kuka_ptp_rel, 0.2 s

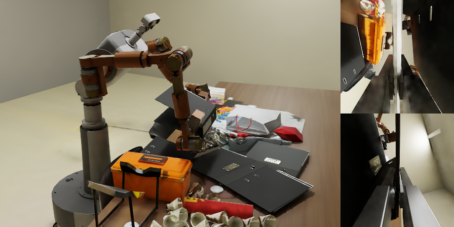R joints 54 69 -87 -88 88 -85 -59, 678 -189 298, 3 100 0, 39 -1 92, 2. L joints 21 59 -51 -103 -112 34 -31, 605 61 243, -2 -100 0, 21 -1 98, 2. Base. Camera 1024 -1719 902, -28 90 -34, 95 30 0

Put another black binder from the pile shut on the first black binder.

R: PTP_REL {A1 -0.24, A2 -0.26, A3 0.34, A4 -0.36, A5 -0.20, A6 0.29, A7 -5.00}
R: GRIP(0.0)
L: GRIP(0.0)
